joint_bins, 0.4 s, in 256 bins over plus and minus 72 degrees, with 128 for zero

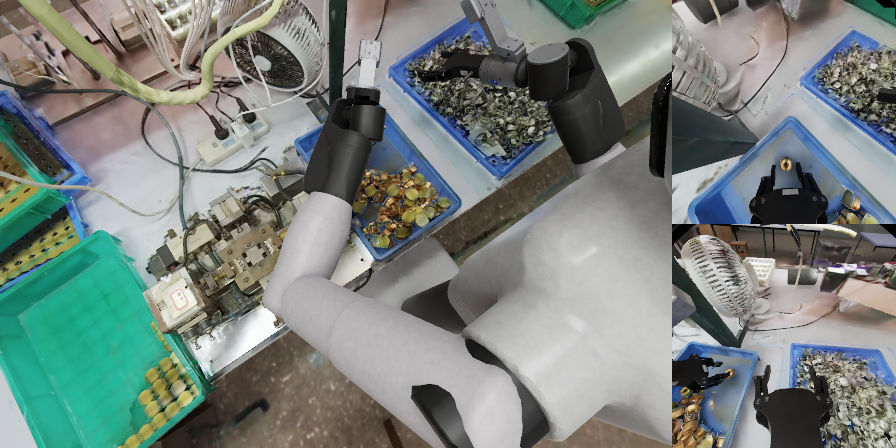R joints -9 14 3 -125 10 61 5, 466 -229 129, 80 10 -59, 14 -99 2, 70. L joints -41 16 60 -87 -74 64 34, 468 -37 25, 34 -31 -89, -64 -76 2, 38. Camera 110 279 736, 26 -17 -95, -55 -83 0

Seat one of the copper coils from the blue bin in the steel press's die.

128 128 128 128 128 128 128 255 124 127 133 132 124 125 129 135
